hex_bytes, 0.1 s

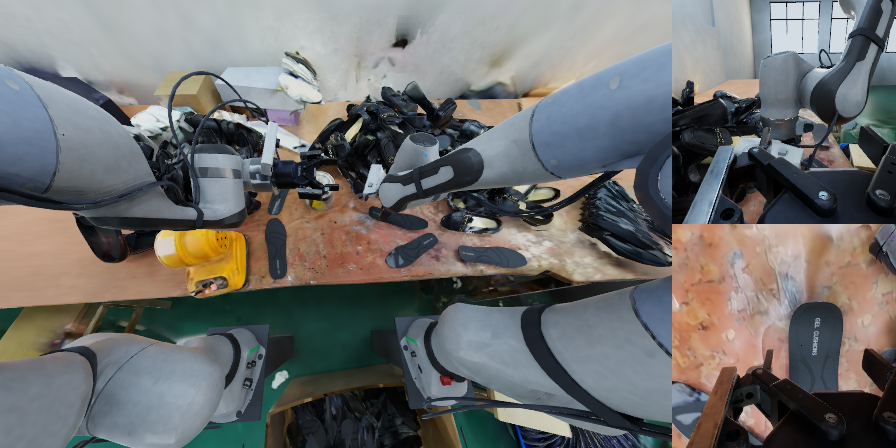R 203 649 412, -6 100 2, 28 0 96, 88. L 16 381 356, 100 0 5, 5 -1 -100, 88. Camera 701, 2 88 47, 100 -2 0

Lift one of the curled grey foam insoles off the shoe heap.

806806827800800800000800800800800800800005
